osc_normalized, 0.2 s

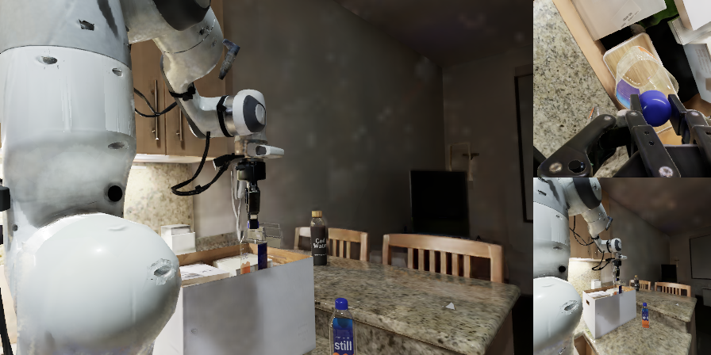R 473 271 362, -2 0 -100, 60 80 -2, 30. Camera -91 -343 460, 71 70 3, 70 -71 -4

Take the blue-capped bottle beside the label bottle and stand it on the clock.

[0.002, 0.000, -0.040, 0.000, 0.000, 0.000, 1.00]
